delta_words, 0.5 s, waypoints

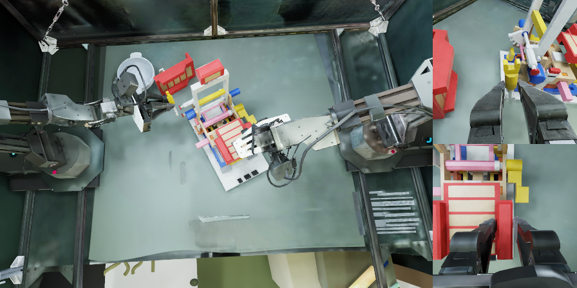R 92 720 225, -12 95 30, 89 -4 46, 20. L -141 738 318, 86 39 34, 46 -26 -85, 14. Camera 861, -1 97 26, 100 1 0

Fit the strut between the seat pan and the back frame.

R left 4 up 10 near 2 ccw 1 tipleft 2 close 20 L right 4 away 1 tipaway 0 close 14
